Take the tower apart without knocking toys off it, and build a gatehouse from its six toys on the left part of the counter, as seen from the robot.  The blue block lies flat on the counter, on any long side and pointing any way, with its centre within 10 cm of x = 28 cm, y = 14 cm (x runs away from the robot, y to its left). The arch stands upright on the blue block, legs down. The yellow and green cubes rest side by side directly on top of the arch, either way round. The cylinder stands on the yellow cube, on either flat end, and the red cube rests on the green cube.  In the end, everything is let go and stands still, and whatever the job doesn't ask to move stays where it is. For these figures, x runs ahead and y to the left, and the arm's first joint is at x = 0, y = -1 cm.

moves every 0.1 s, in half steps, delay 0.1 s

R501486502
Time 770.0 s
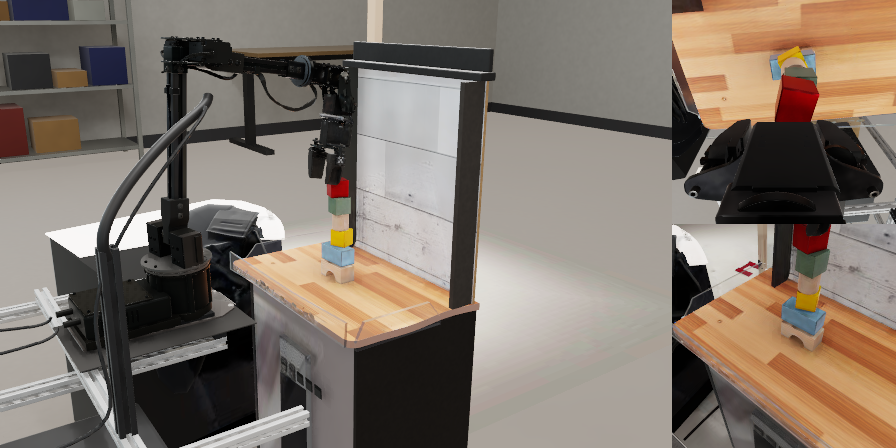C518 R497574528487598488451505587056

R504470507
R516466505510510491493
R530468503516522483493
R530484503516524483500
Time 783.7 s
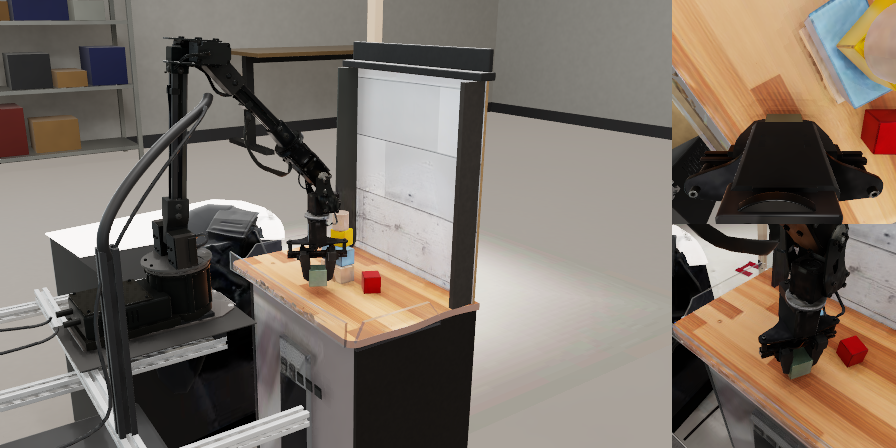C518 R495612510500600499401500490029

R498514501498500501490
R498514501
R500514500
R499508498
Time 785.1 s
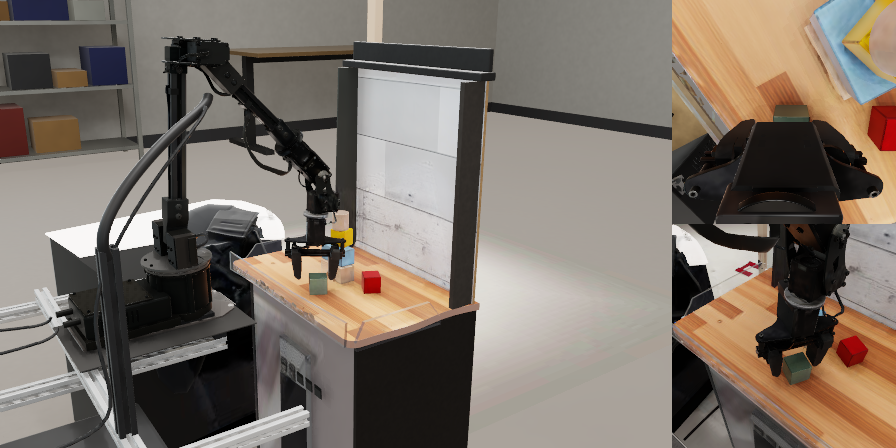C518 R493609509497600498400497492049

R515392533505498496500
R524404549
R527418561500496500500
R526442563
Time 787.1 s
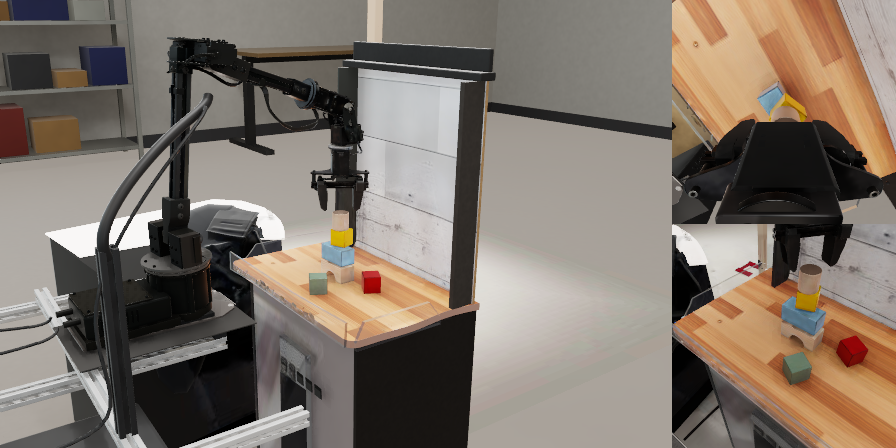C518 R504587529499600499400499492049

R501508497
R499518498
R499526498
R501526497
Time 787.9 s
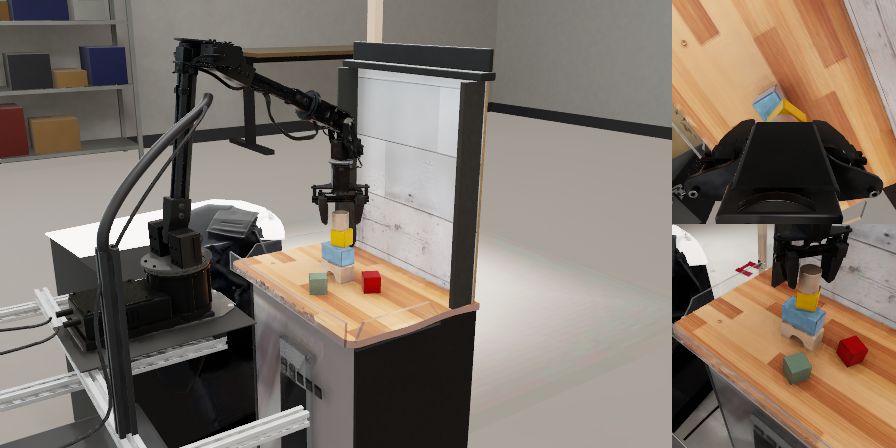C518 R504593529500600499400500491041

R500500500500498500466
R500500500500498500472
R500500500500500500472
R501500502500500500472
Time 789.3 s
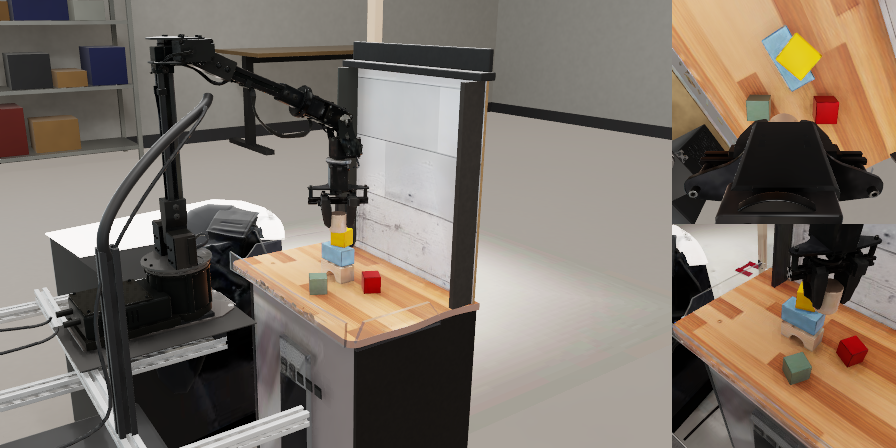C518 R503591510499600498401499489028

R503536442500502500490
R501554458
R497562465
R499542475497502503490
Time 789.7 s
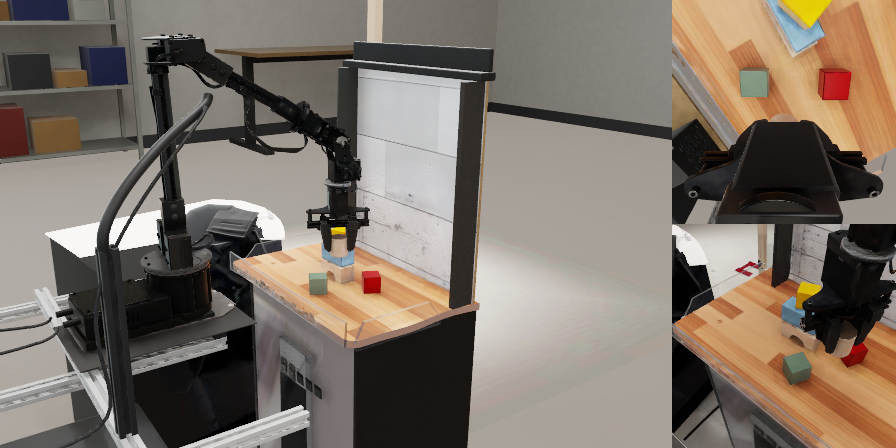C518 R503598503502600500401502489028

R498538486
R500540494
R498542494
R500534494
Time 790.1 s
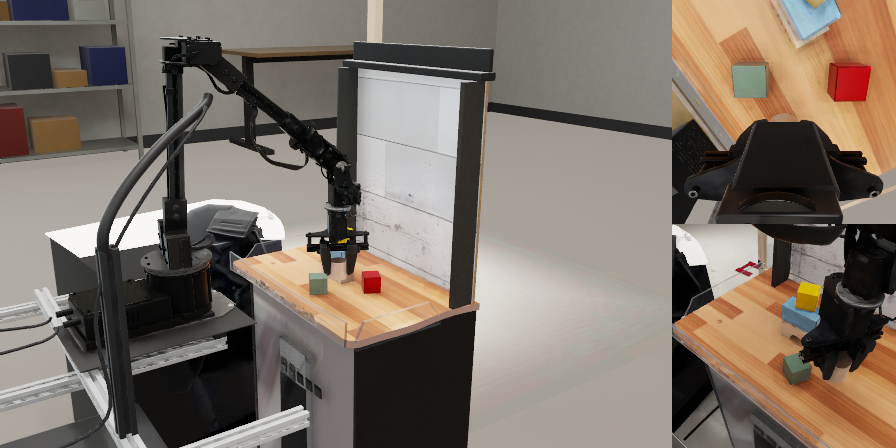C518 R503606501501600499401501490028

R498526494
R498518494
R501514496501498502490
R501514497
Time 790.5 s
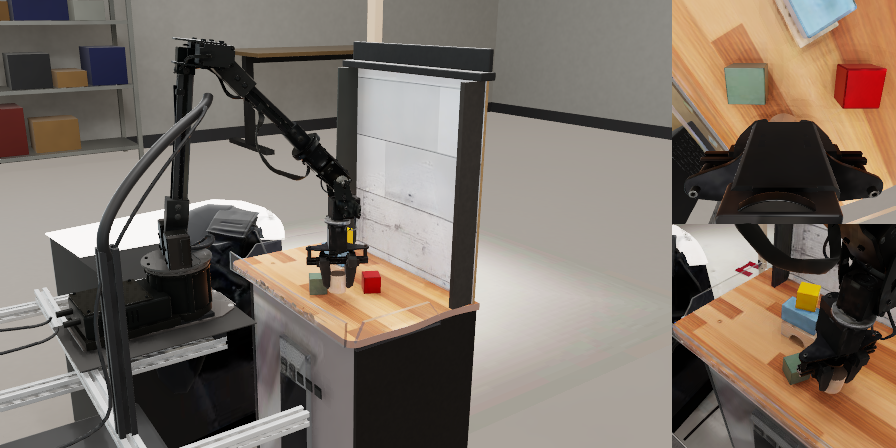C518 R503611500500600498401500490028

R501516497
R499516496
R499516496
R499510496
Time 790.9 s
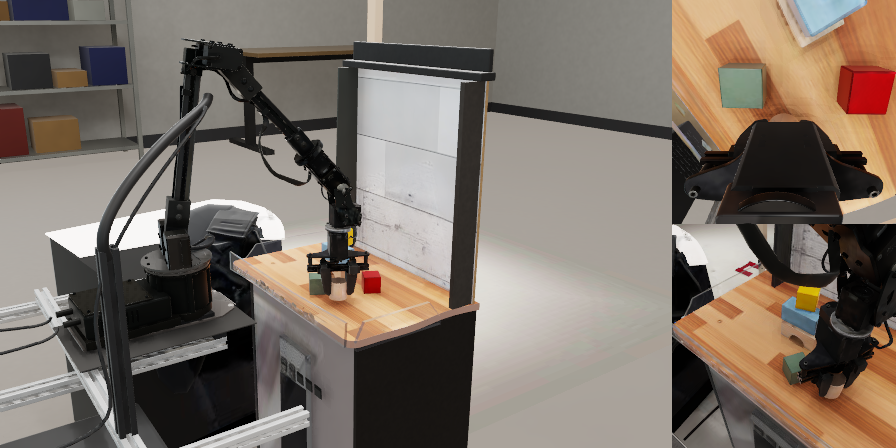C518 R503614500500600498401500489028

R501504497
hold
hold
hold
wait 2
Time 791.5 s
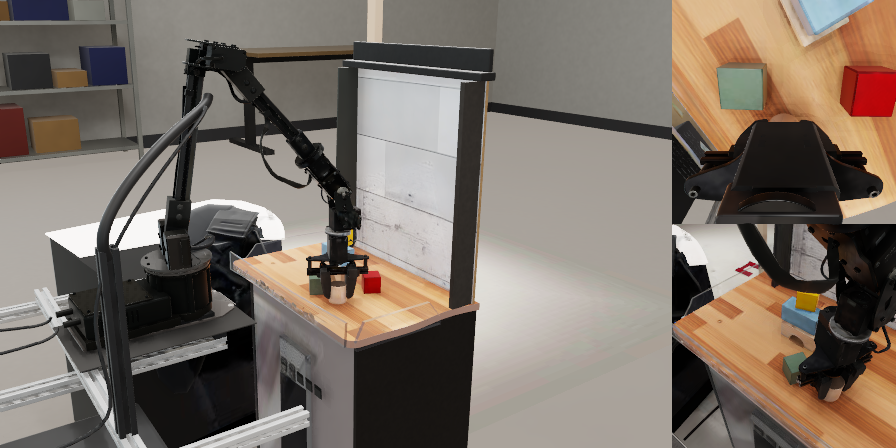C518 R503615500500600498401500488028

hold
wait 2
R500500500500500500514
R500500500500500500513
R505480503501498497519
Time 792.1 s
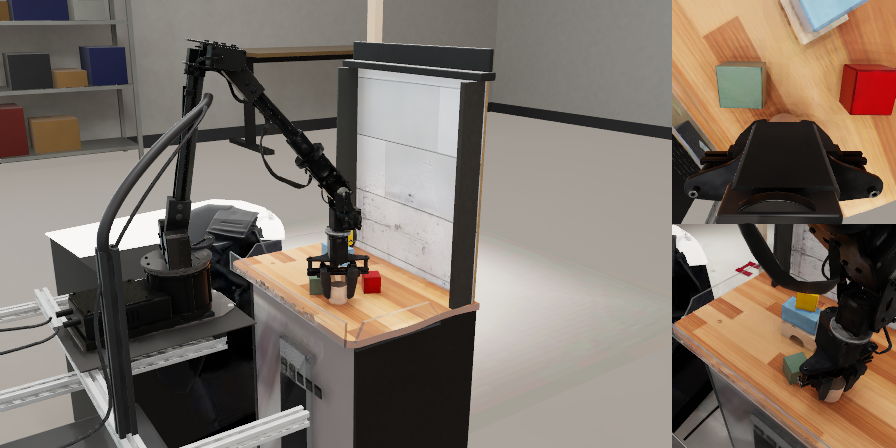C518 R503615500500600498401500488034

R509462503501500496510
R507442510501508497505
R502428514501514497500
R506422527501522496500
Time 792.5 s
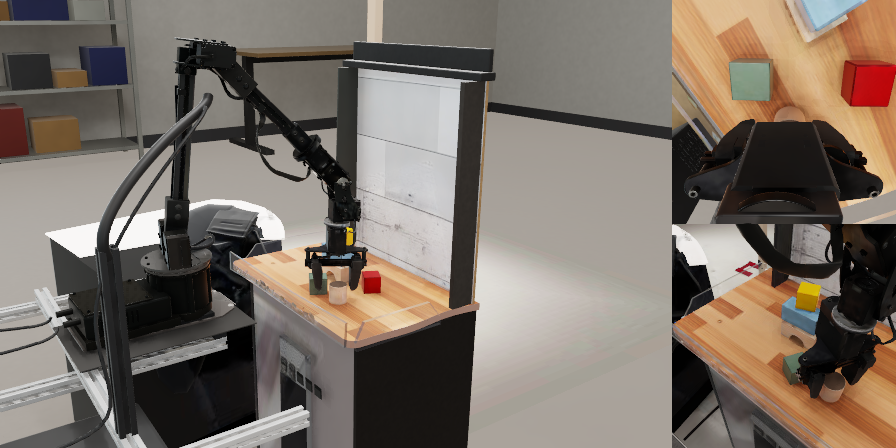C518 R502610499498600497400497492049

R505426536501528496500
R506436553501528496500
R505444561501528496500
R502464568499528498500
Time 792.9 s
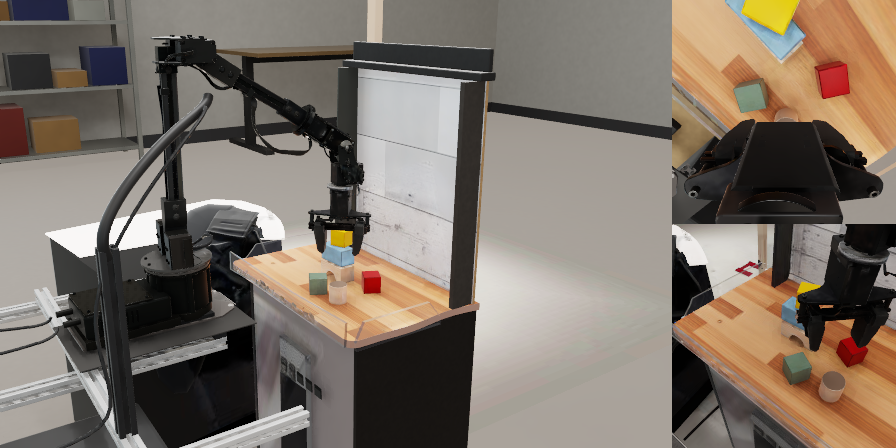C518 R504596508499600498402499519049

R500478573496526501500
R499484571496524501500
R498490561498520501500
R498492549498516501500
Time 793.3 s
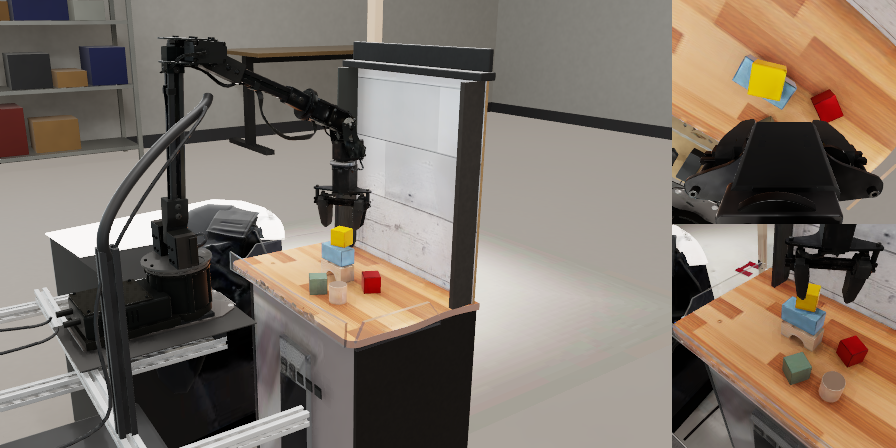C518 R505591520501600498407501537049

R498496540497514499500
R498502534497512499500
R496502528498510501500
R499500517498506501500
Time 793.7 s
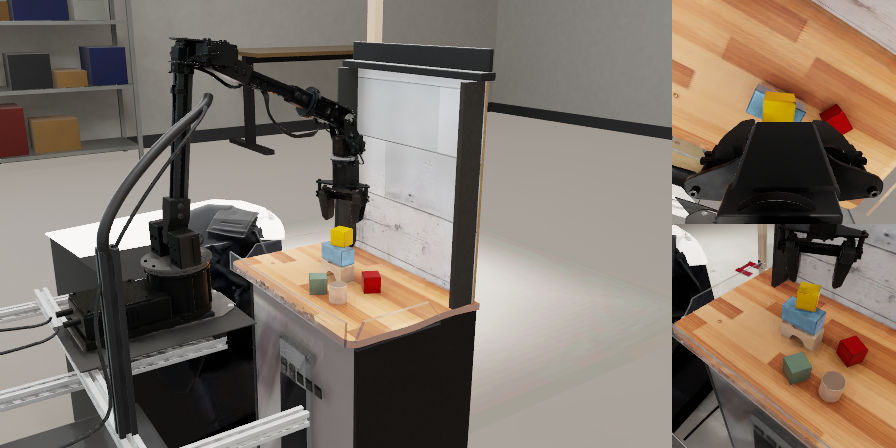C518 R505591527501600498412501547049

R497504509
R495508506
R495512506501502502500
R495514504
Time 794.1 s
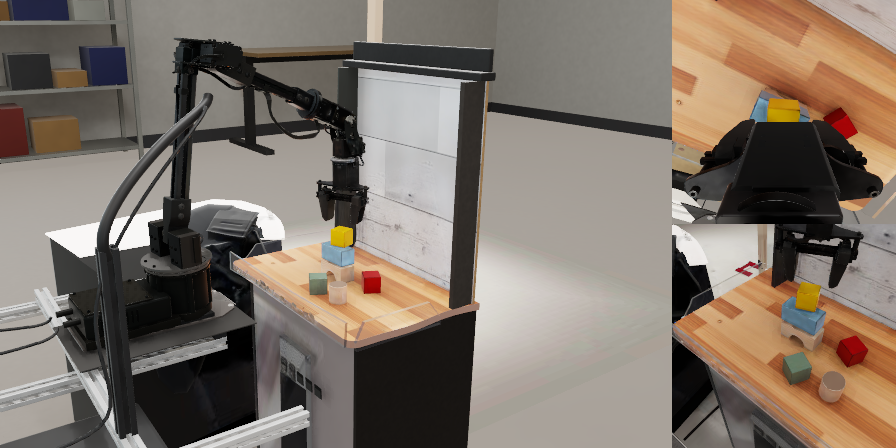C518 R505592528500600498412501548049

R497512505
R495510504
R495506504
R495502504
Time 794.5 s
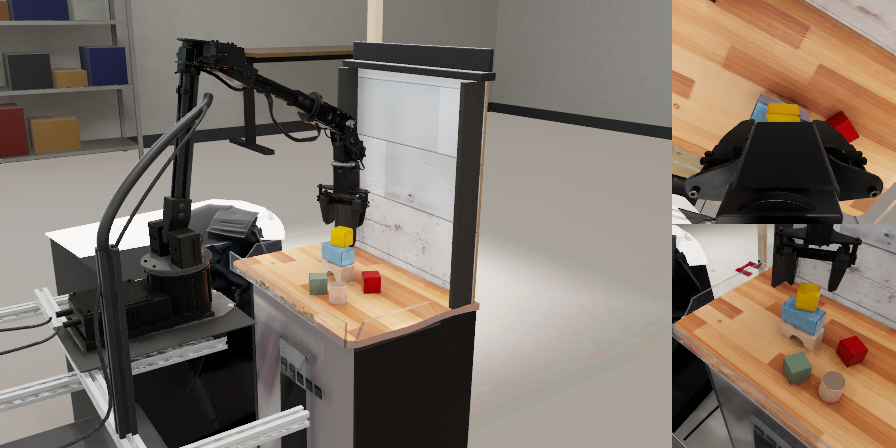C518 R505594528500600498412501548049

R495500504
R497500503
R497500503
hold
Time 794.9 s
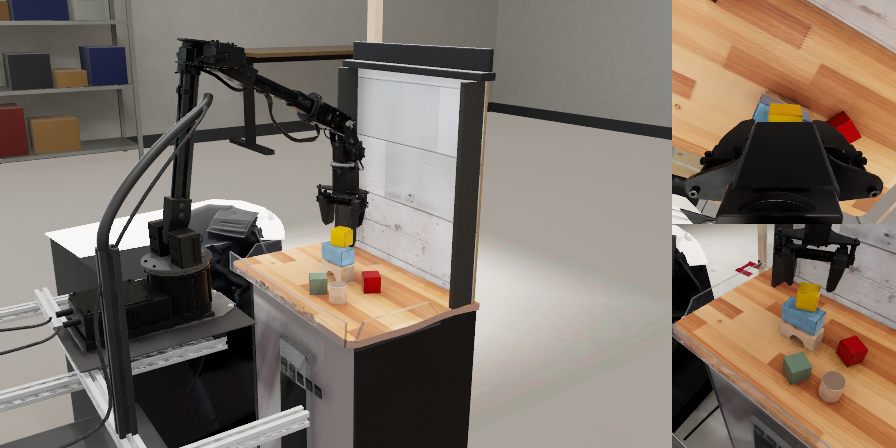C518 R505594529500600498413501549049

hold
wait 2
R500508500500508500500
R499516498500514500500
R499524498501512502500
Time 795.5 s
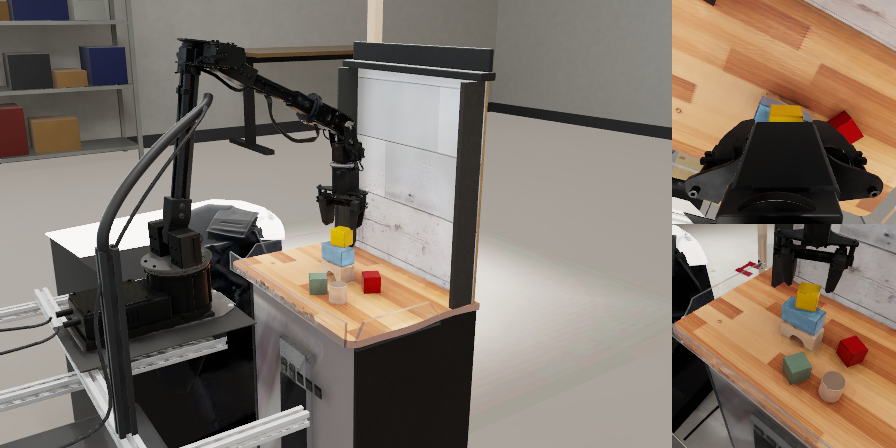C518 R505595529501600498415501552049

R499528498501510502500
R502526493498508501496
R505522490
R506512492500502500460
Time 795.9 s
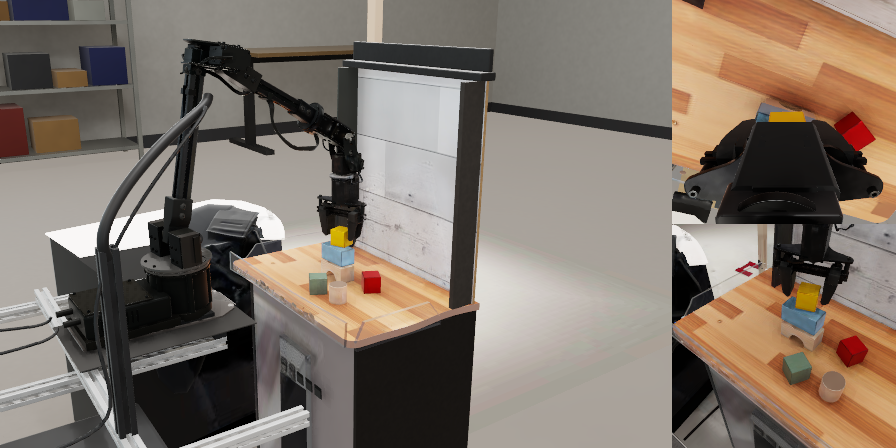C518 R504600529500600499418501557046

R503504495500502500460
R503502497500500500469
R503500497500500500472
R503500497500500500472
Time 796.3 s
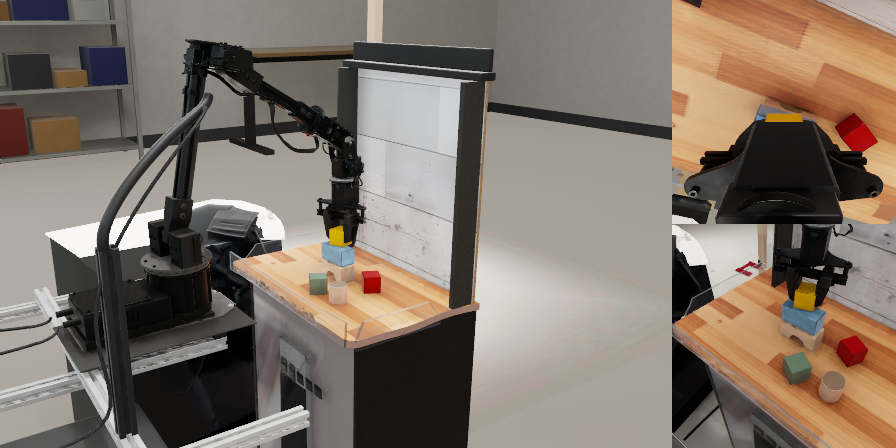C518 R504601529500600499418501557029

R503502495498500501472
R504480499502500499490
R507458502
R500454515501498497490
R492460528503494497490
R485480538501480497490
R479496546498468501490
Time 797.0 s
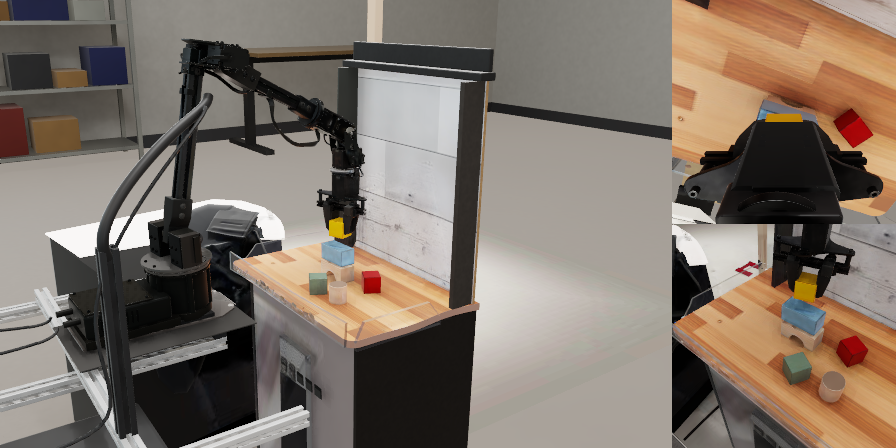C518 R504596531499600499416500555029

R478504549498462501490
R478504549498462501490
R479512548500462500490
R482516550501462497490
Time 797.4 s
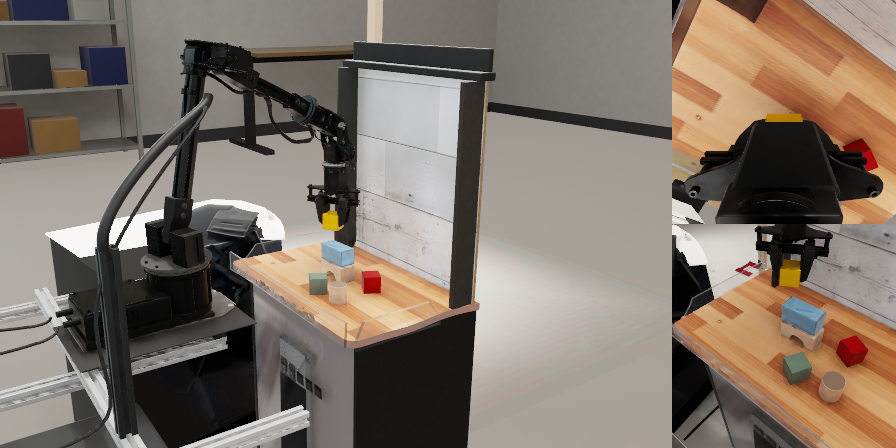C518 R500597539500600499406500535029

R484526543501464497490
R487532538502464499490
R484542524498464501490
R488544514498468501490
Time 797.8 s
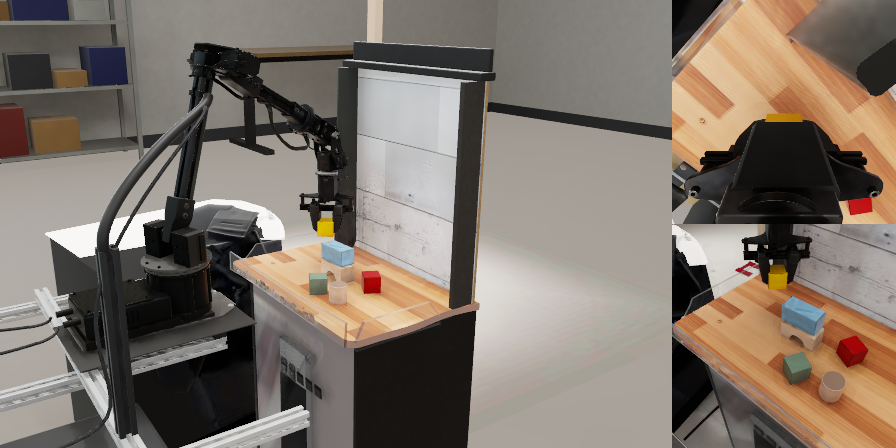C518 R497604546500600499400500508029

R490532507498478501490
R494524506500484500490
R495524506500484500490
R495526504498486501490
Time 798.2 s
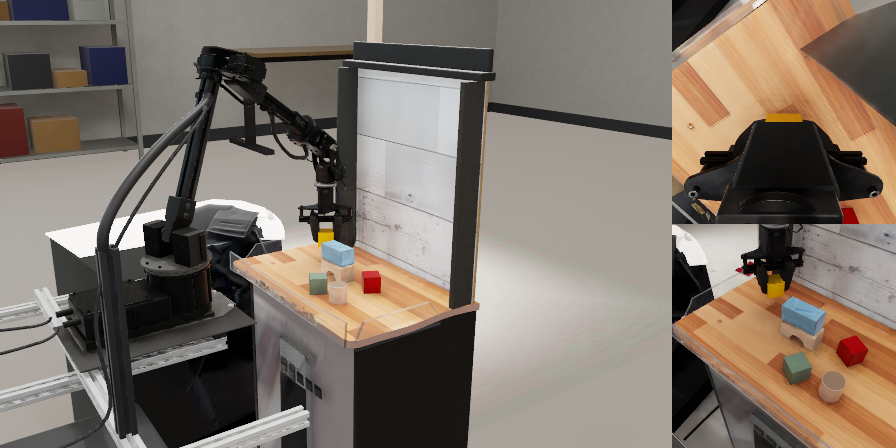C518 R497608547501600499400501497029

R495522504498488501490
R495512504501492502490
R495510504
R497512503
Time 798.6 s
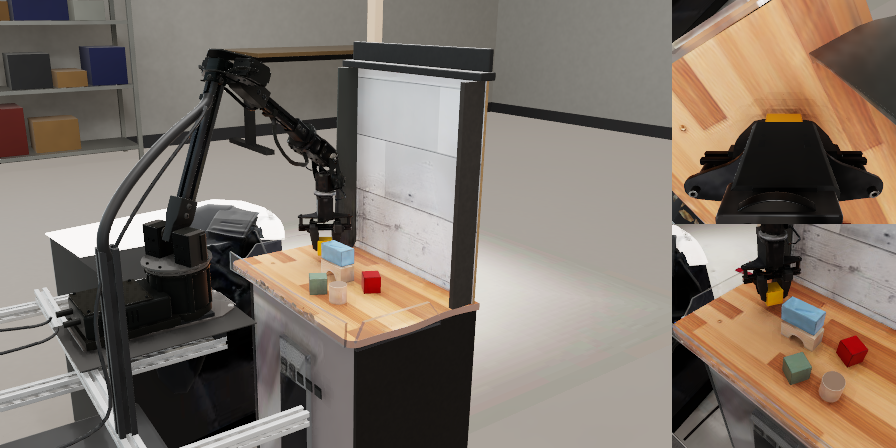C518 R497612548500600499400500491029

R498516501
R496516501
R496510501
R496504501
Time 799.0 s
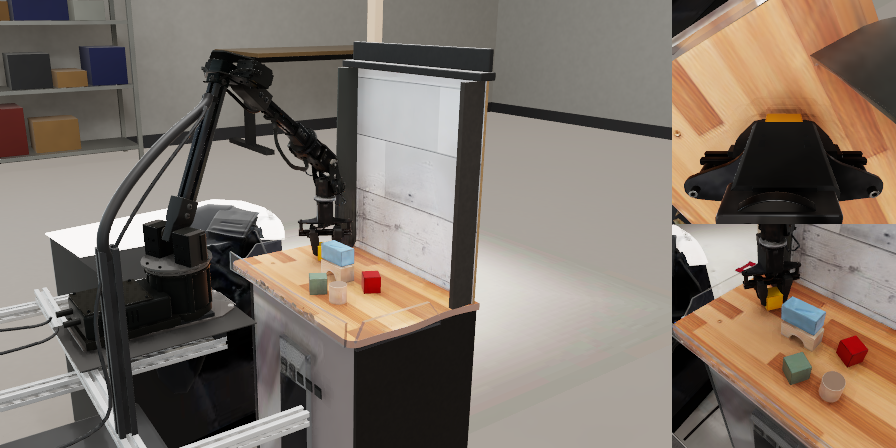C518 R497615548500600499400500491029

R497500503
R497500503
R497500503
hold
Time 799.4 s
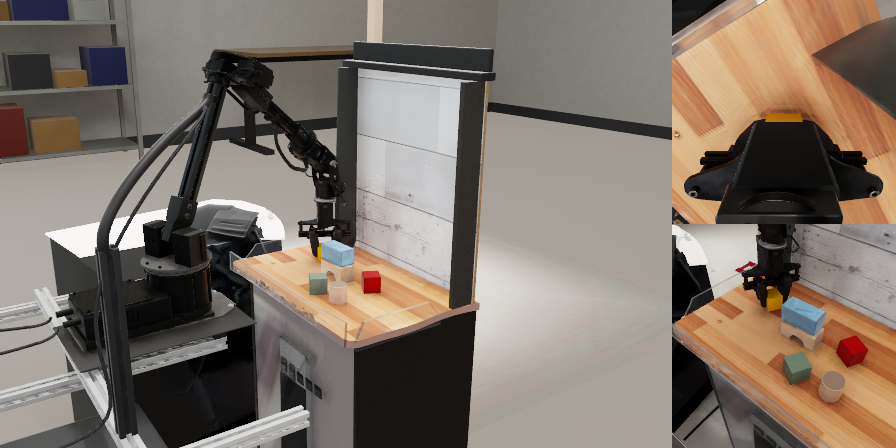C518 R497615548500600499400500491029

hold
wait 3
R503502497500502500514
R507500496500502500512
R508478500501502497518
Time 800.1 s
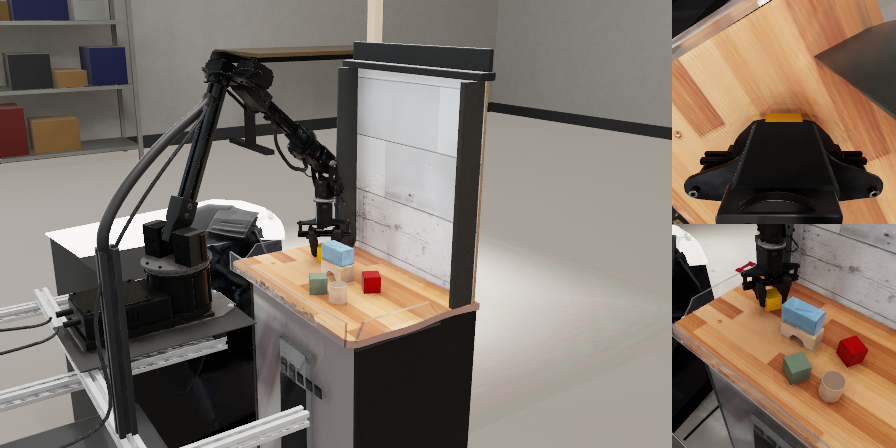C518 R496615548500600499400500490035

R510456505503502497510
R510440499504494499505
R510432491504488499500
R511438474502478499500
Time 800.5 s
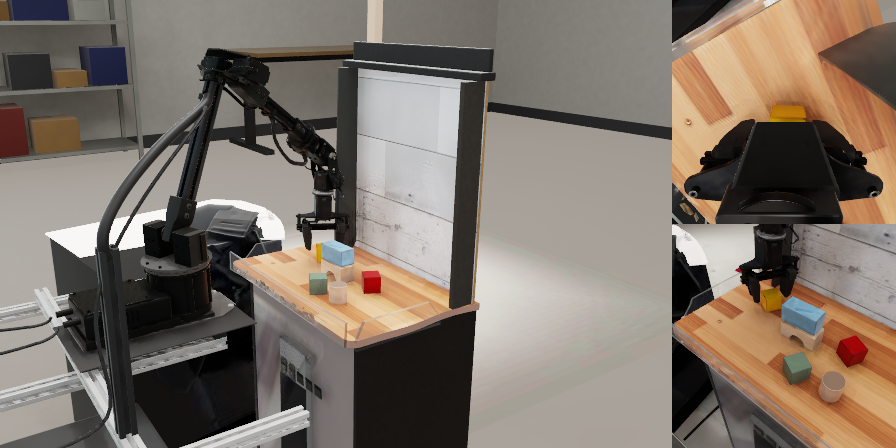C518 R496608547499600498401498484049

R512448457500472500500
R516458443500472500500
R518466438500470500500
R520476435500472500500
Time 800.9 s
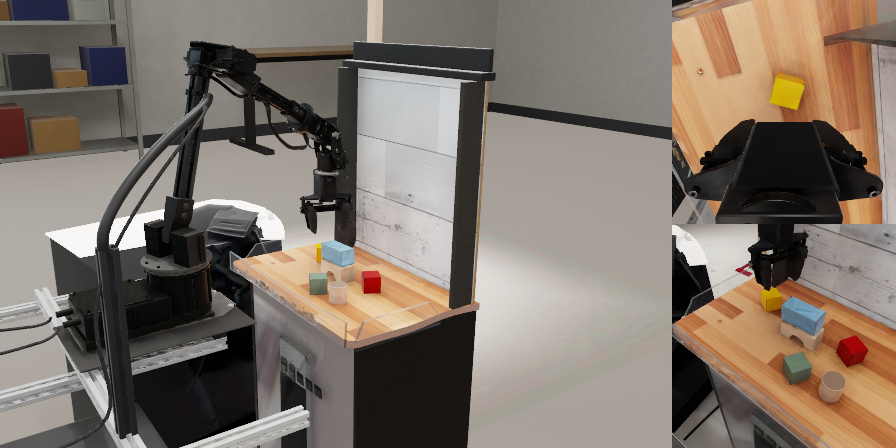C518 R498600541499600500408499462049

R519482442500478500500
R515486453500486500500
R513496462499488498500
R513504467499488498500
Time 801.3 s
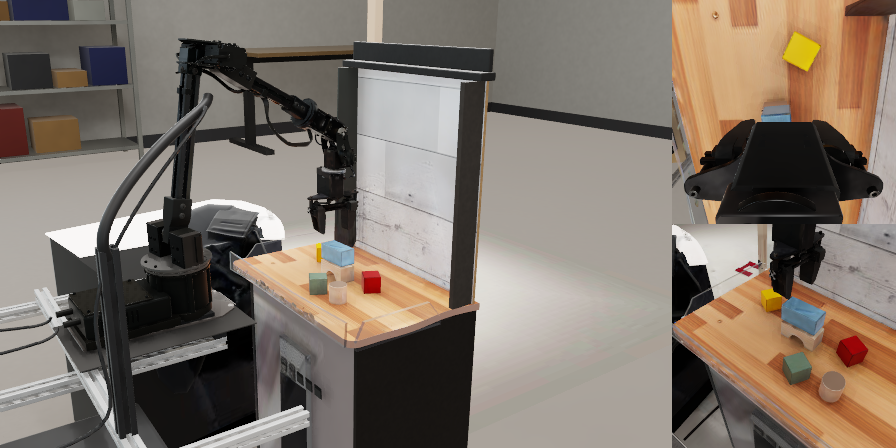C518 R501598532499600500416499446049

R512506471499490498500
R511508480
R507510487497500499500
R505512490
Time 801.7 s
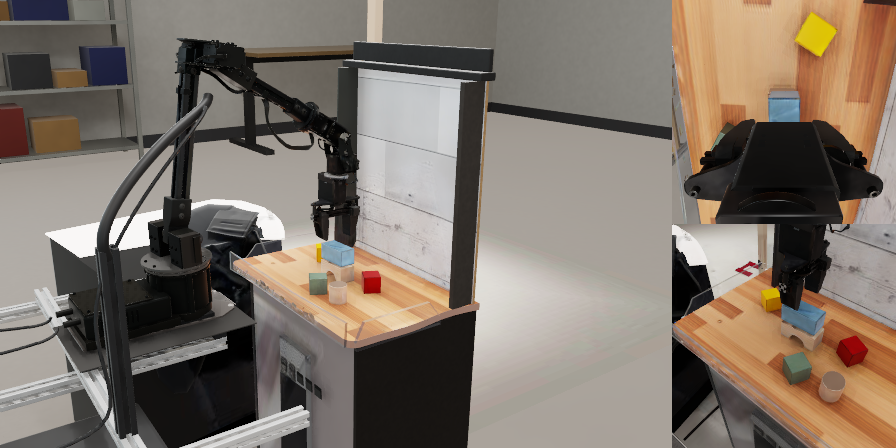C518 R502599528499600500420499441049

R505516490496500499500
R505514490
R503512491
R503508489
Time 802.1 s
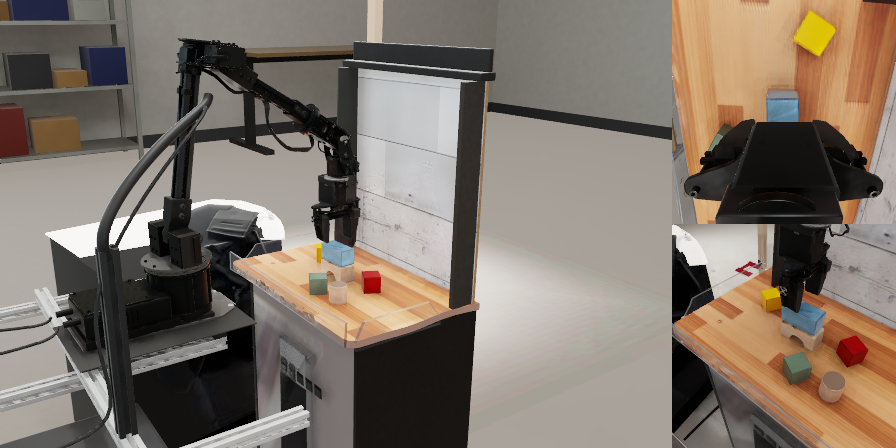C518 R502600528499600501420500440049

R505504490
R506504492
R506502492
R506502492
R504502492
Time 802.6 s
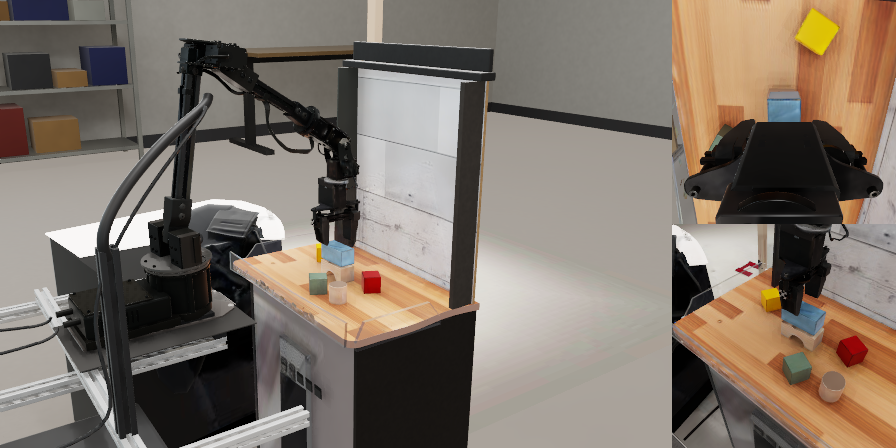C518 R502601527499600500420500441049

R503502495
R501500496
hold
hold
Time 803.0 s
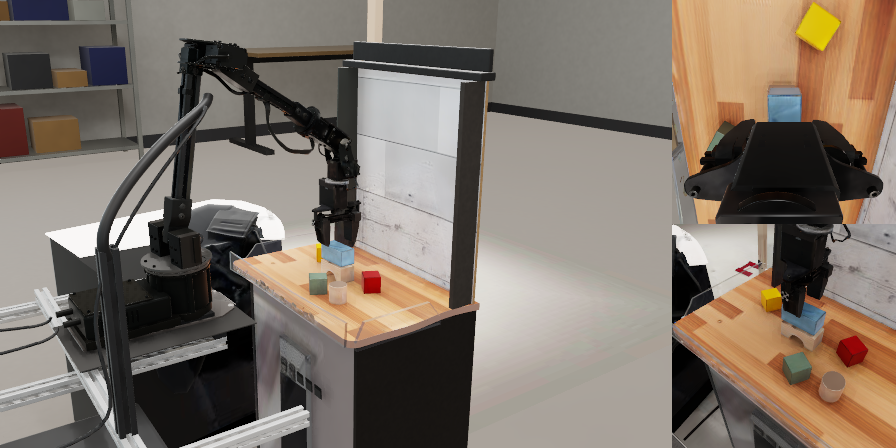C518 R502601527500600499420499441049

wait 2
R505506503
R508512504
R503524501
R497530497498500501500
R494528500498498501500
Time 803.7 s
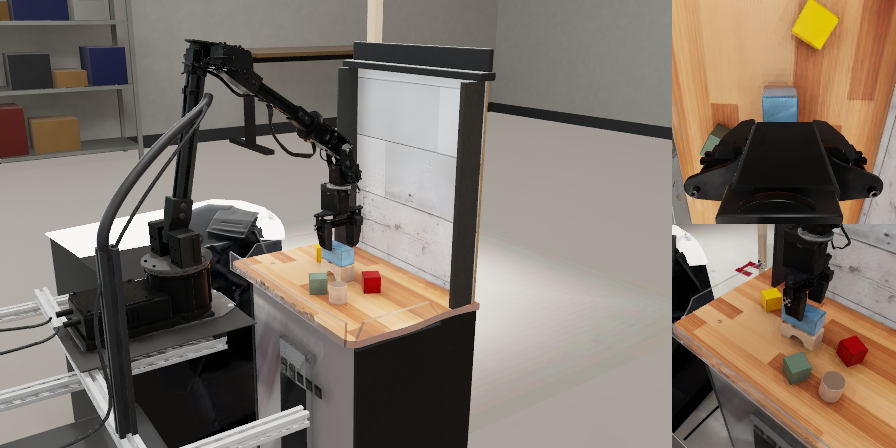C518 R503604527500600500419500441049

R491524505498496501500
R492514507498496501460
R495506504498498501460
R497502503500498500466
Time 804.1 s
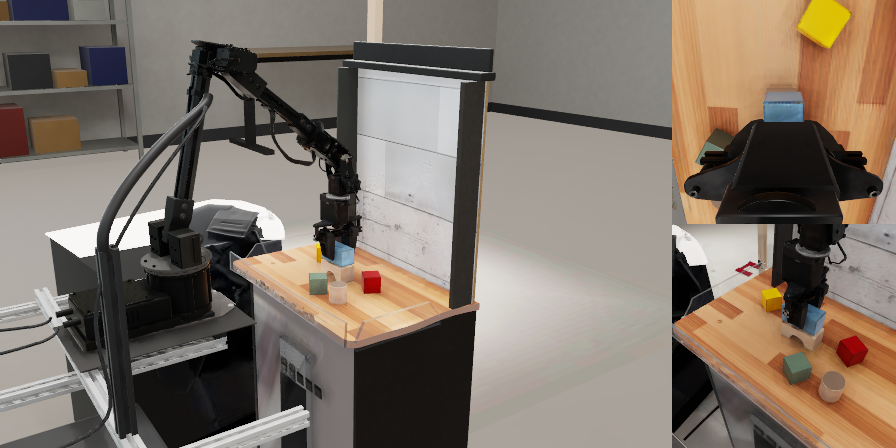C518 R503608526500600499420499441031

R497502505500498500472
R497502503500500500472
R497502503500500500472
R500478506
R503454510503498497490
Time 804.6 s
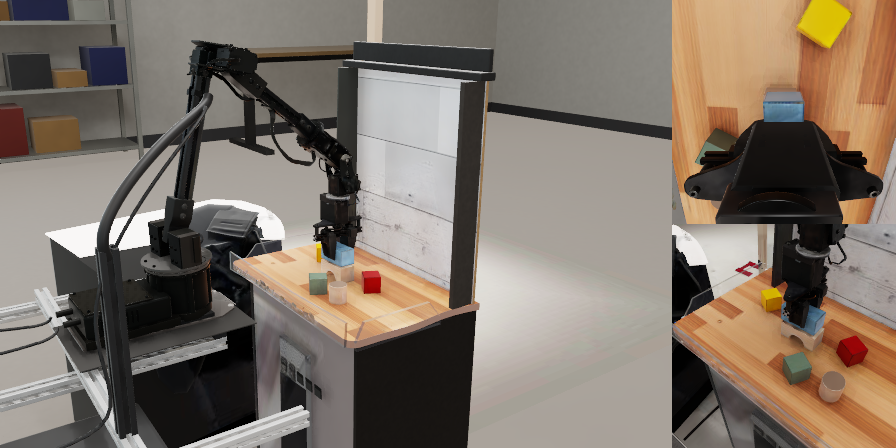C518 R503608526500600498420499440028

R485458513501500497490
R469470516500506500490
R453486529502504499490
R441496539501502497490
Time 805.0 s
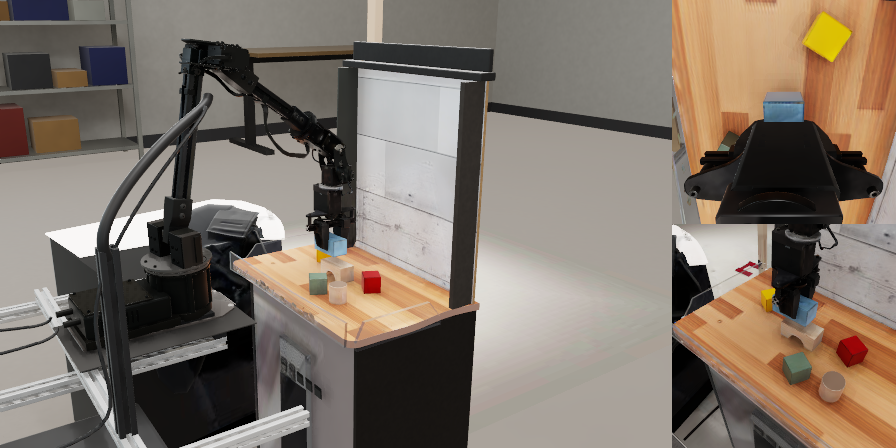C518 R499604528500600498419498441028

R442500537
R445508538502498499490
R440516537502502499490
R437518534
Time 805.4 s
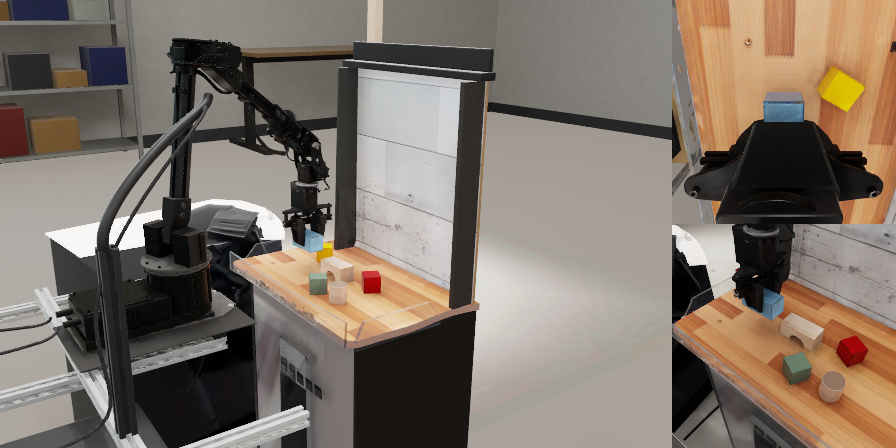C518 R488605535500600497418499443028

R455512524498500501490
R466516519
R472524517
R473524515
